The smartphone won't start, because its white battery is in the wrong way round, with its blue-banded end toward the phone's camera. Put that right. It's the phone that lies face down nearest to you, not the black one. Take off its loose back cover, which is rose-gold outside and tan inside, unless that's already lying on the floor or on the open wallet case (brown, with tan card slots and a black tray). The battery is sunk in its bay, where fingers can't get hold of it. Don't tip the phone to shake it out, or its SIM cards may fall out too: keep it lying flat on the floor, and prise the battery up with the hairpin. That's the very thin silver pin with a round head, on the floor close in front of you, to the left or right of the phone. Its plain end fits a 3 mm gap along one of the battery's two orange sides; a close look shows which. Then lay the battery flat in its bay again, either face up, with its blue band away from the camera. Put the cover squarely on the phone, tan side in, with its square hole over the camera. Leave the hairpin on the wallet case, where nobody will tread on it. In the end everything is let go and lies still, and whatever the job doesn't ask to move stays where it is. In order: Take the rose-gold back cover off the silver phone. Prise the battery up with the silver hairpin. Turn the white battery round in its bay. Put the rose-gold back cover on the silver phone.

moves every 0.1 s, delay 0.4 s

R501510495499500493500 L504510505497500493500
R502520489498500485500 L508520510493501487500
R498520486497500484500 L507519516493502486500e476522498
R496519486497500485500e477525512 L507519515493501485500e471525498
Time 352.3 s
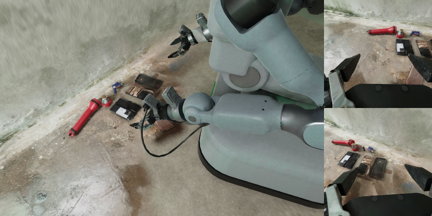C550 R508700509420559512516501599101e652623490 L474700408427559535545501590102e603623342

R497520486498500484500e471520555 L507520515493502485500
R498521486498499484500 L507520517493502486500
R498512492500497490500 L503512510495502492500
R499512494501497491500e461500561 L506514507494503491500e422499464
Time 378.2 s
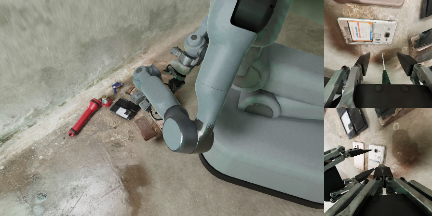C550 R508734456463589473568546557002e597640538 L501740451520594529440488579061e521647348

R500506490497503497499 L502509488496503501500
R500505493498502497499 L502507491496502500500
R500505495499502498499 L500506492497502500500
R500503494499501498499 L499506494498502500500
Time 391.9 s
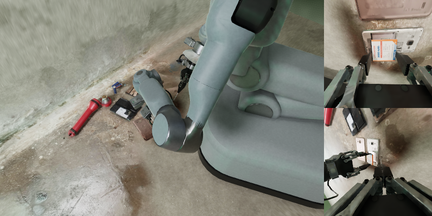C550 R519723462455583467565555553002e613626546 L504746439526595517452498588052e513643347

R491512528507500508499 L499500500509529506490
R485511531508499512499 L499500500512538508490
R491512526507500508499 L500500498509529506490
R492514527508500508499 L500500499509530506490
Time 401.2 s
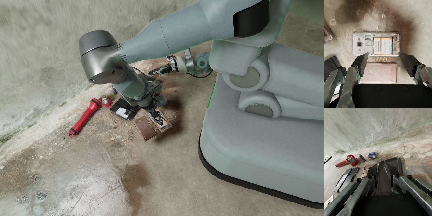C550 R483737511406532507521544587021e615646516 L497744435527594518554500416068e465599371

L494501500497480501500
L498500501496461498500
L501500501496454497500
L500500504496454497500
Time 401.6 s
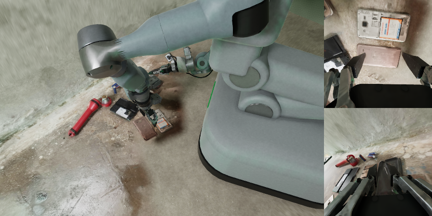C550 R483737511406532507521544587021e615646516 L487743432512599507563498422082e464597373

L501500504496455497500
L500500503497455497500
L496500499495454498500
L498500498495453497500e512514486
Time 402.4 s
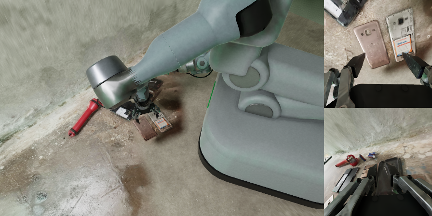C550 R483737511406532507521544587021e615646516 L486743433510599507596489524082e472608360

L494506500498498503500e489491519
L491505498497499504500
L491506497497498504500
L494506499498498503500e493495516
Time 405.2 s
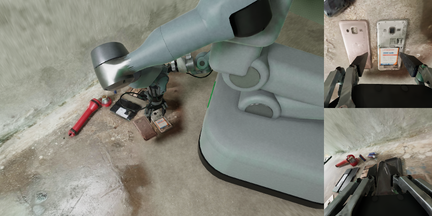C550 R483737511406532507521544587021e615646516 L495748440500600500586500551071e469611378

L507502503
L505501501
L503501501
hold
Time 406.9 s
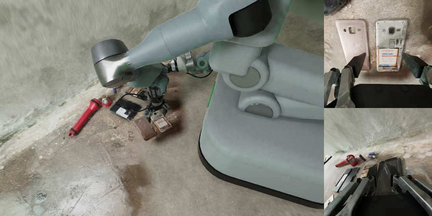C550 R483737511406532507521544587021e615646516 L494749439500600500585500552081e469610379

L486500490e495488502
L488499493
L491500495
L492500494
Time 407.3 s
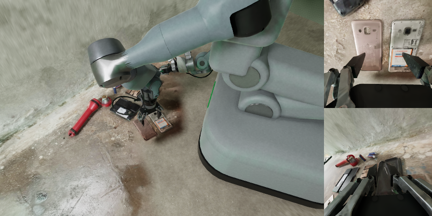C550 R483737511406532507521544587021e615646516 L488749436500600500585500552082e468608377

L492500494
L492500494e496491504
L492500495e496490506
L494500496
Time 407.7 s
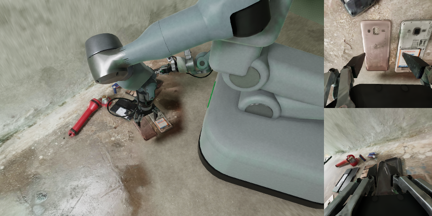C550 R483737511406532507521544587021e615646516 L484750433500600500585500552082e466605377

L497500498
hold
hold
hold
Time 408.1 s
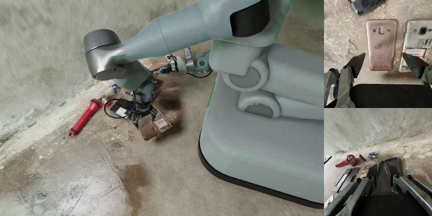C550 R483737511406532507521544587021e615646516 L481750432500600500585500552082e465602378

L500504499
L500508499
L501510499
L501510499
L500507499
L500504499
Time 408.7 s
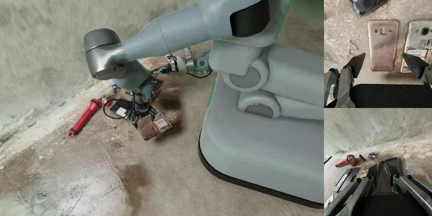C550 R483737511406532507521544587021e615646516 L481750431500600500585500552082e465603379

L500503499
L501503499e498497507
L501502499500500500460e498497506
L499500499500500500460
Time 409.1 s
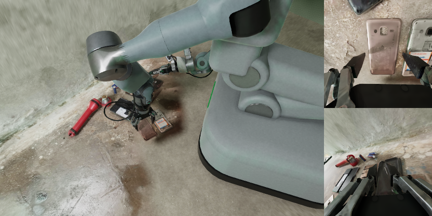C550 R483737511406532507521544587021e615646516 L481753431500600500585500552082e466605380

L499500499500500500460
L501500499500500500460
L500500499500500500460
L500500499500500500460
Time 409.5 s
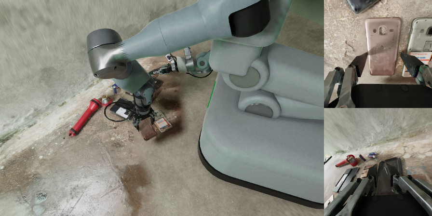C550 R483737511406532507521544587021e615646516 L481754431500600500585500552073e466604382

hold
hold
L500499499
L501496499
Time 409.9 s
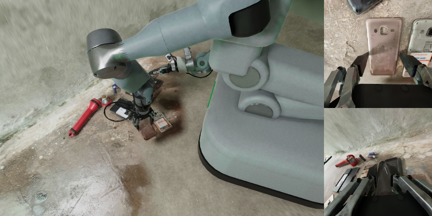C550 R483737511406532507521544587021e615646516 L481754431500600500585500552069e466604382

L500495500
L500494500
L502490501
L506486502
L508484504
L508484504
L504490503
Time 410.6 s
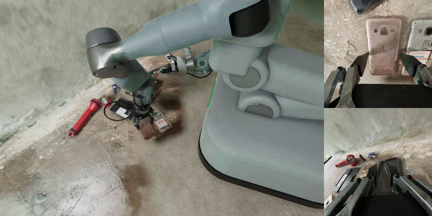C550 R483737511406532507521544587021e615646516 L481752431500600500585500552069e465603381

L502496502
hold
hold
L513502508501500498504
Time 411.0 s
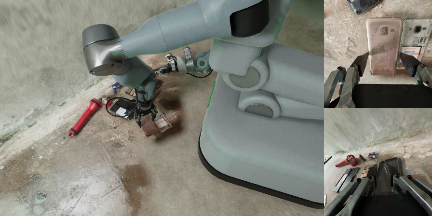C550 R483737511406532507521544587021e615646516 L483747432500600500585500552069e464600380

L523504514502500496500
L522503514502500496500
L517503511501500497500
L515503511501500498500
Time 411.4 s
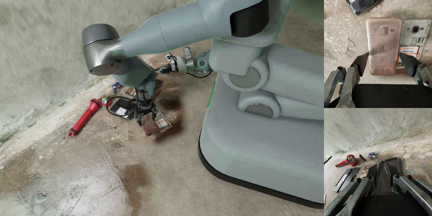C550 R483737511406532507521544587021e615646516 L484746432500600500585500552069e464599379

L516503510502501497500
L512503508
L508502506
L506503505
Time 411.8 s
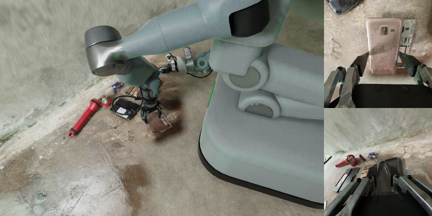C550 R483737511406532507521544587021e615646516 L492747437505600502585495552069e465602382

L505505504
L506506504
L505505504
L504504503
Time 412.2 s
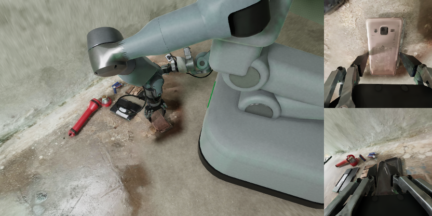C550 R483737511406532507521544587021e615646516 L496748440507600503586492551069e466604384

L502503502
L501502501
hold
L500502501
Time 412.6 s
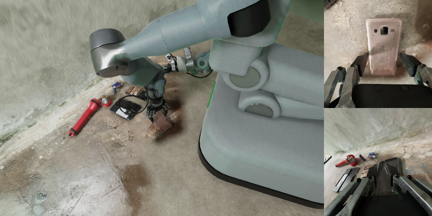C550 R483737511406532507521544587021e615646516 L498750441507600503586492551069e467606385

L500502501
hold
hold
hold
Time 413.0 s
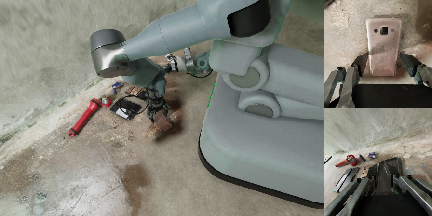C550 R483737511406532507521544587021e615646516 L499751441507600503585492551069e467607385

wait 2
L501500501
L501501501
L500502501
L500502501
L501501502
L502501502
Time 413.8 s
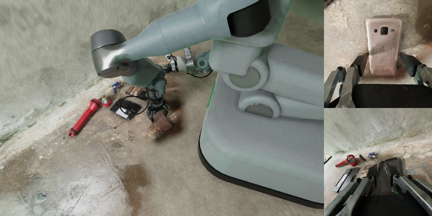C550 R483737511406532507521544587021e615646516 L499751441507600503585492551069e467607386

L502501502
L502500501
Le502503496
Le502503495
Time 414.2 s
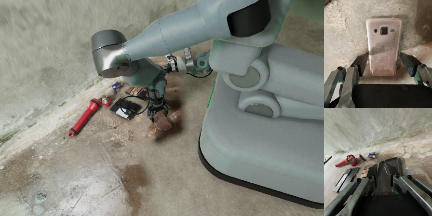C550 R483737511406532507521544587021e615646516 L499752442507600504586492551069e467608386

hold
hold
hold
L501499499
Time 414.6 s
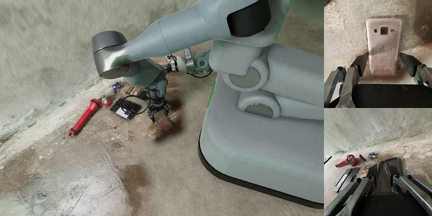C550 R483737511406532507521544587021e615646516 L500752442507600504585492551069e468609386

L500498499
L499497499
L498496499
L497497499
L497499498
L497500498
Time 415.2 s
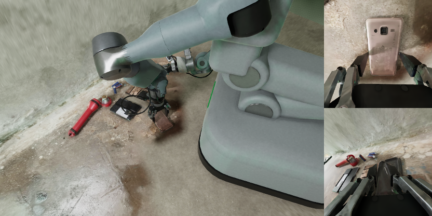C550 R483737511406532507521544587021e615646516 L500752442507600504585492551069e468609385

L497500498
L497500499
L497500499
L498500499
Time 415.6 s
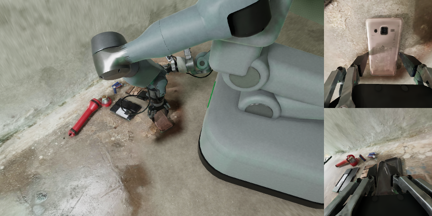C550 R483737511406532507521544587021e615646516 L500751442507600504585492551069e467608385

L498500499
L498500499
hold
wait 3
L500501500
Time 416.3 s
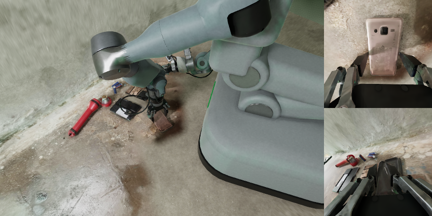C550 R483737511406532507521544587021e615646516 L499751442507600504585492551069e467608384

L501502500
L502503500
L503503501
L504502502
L504501502
L504501503
L504500503
L504500503
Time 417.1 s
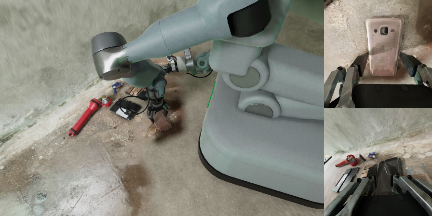C550 R483737511406532507521544587021e615646516 L499752441507600503585492551069e468609385

L503500502
L503500502
L502500502
L502500502
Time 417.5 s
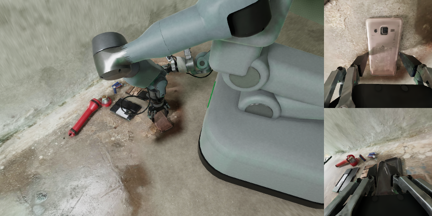C550 R483737511406532507521544587021e615646516 L499752442507600503586493551069e468609385

L502500502
L501500501
L501500501
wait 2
L500500501499499501500
L500500501498499502500
L501501501498500503500
L501501501499500503500
L502500500499500501516
L502500500500500500516
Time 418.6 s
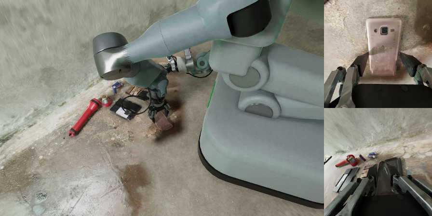C550 R483737511406532507521544587021e615646516 L500752442506600502585494552069e468610386

L500500500500501500513e501503497
hold
hold
hold
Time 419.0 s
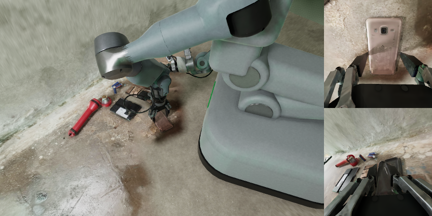C550 R483737511406532507521544587021e615646516 L500753442503600501585497552071e469611387

hold
L500488499
L500476500499500501500
L500469502499500502500
